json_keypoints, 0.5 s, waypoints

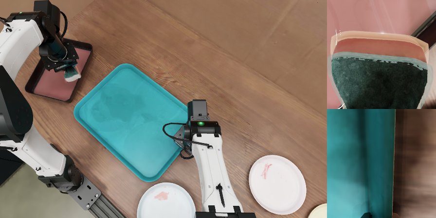R 334 46 17, -2 14 -99, 0 -99 -14, 11. L 262 524 117, 4 17 -98, 93 -37 -2, 29. Camera 167 7 761, 27 23 -93, 65 -76 0
{"right": {"points": [336.0, 29.2, 136.3, 333.5, 61.7, 19.7, 333.5, 30.7, 15.3]}, "left": {"points": [257.2, 503.6, 234.8, 285.1, 515.5, 116.2, 239.9, 533.3, 117.2]}}

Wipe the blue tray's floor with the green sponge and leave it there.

{"right": {"points": [336.3, 29.6, 136.3, 333.7, 56.2, 18.9, 333.7, 36.4, 16.1]}, "left": {"points": [263.3, 443.3, 234.5, 290.7, 450.0, 116.6, 263.6, 472.3, 116.8]}}
